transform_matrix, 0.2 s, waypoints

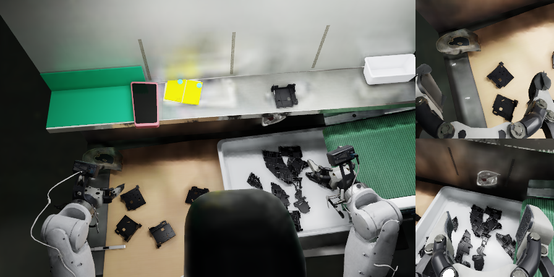R 451 -334 317, 91 29 -30, 30 -95 1, 93. L 460 349 234, 79 -21 -57, -28 -96 -4, 120. Camera 7 25 1315, 47 -2 -88, -8 -100 -2
right matrix: 0.278 0.302 0.912 0.451 0.101 -0.953 0.285 -0.334 0.955 0.012 -0.296 0.317; gripper: 0.093
left matrix: 0.542 -0.279 0.792 0.460 -0.192 -0.959 -0.207 0.349 0.818 -0.040 -0.574 0.234; gripper: 0.120

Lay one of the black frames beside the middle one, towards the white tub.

right matrix: 0.267 0.447 0.854 0.438 0.184 -0.893 0.410 -0.282 0.946 0.048 -0.321 0.293; gripper: 0.092
